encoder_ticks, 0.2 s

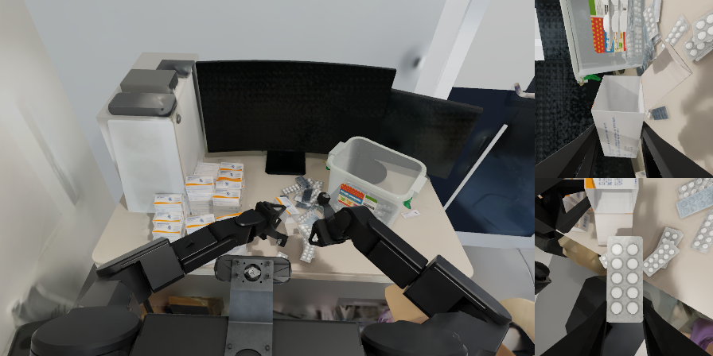R joints -40 40 49 -102 -72 -20 70, 446 -150 170, 22 44 -87, 44 -84 -32, 33. L joints 45 -18 -65 79 -41 -15 -7, 551 -48 160, 67 -67 -31, -22 22 -95, 40. Camera -124 -22 945, 73 2 -69, 4 -100 1
1595,2506,2610,889,1234,1823,2840,33,2558,1840,1305,2943,1582,1874,1972,40

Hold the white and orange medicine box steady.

1576,2476,2620,906,1239,1834,2837,28,2545,1840,1312,2936,1572,1915,1982,37
